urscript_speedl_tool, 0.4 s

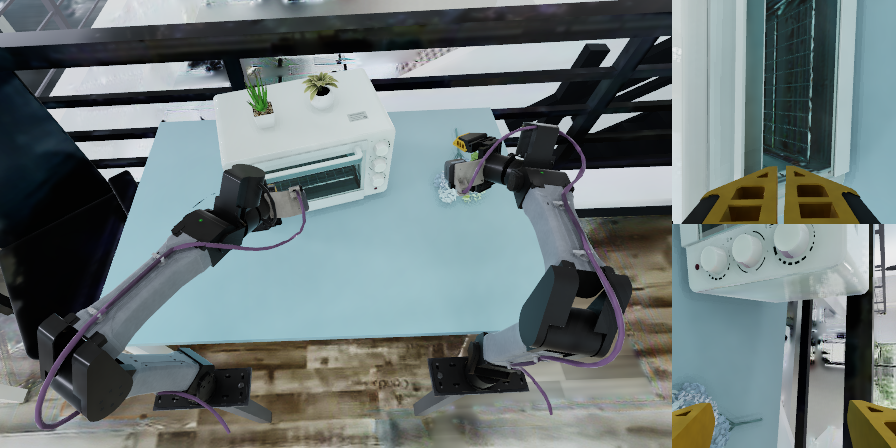R 263 619 570, -55 45 71, -11 -88 47, 61. L -153 635 485, 21 58 79, 20 77 -61, 0. Camera 893, -2 84 54, 100 2 0

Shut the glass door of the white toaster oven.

speedl(in_tool([0.000, 0.000, 0.000, 0.00, 0.00, 0.00]), a=5) # right
rq_move(92) # right
speedl(in_tool([-0.035, -0.005, -0.049, 0.00, -0.01, 0.00]), a=5) # left
rq_move(255) # left
